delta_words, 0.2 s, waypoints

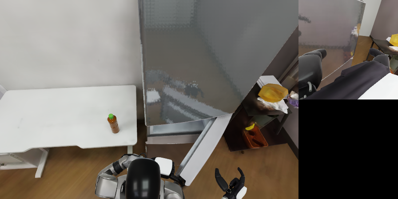R 454 924 226, 3 11 99, 99 -15 -1, 101, tips -2 50 197, 2 171 199, -6 101 122, -28 105 122, -47 110 119. L 120 888 154, 52 67 -53, 73 -67 -13, 101, tips 19 48 197, 23 168 201, 23 99 124, 44 101 121, 65 103 122. Camera 1087, 1 78 62, 100 -1 0

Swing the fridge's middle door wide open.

R right 1 up 1 near 1 tipaway 0 L right 17 up 1 near 9 cw 1
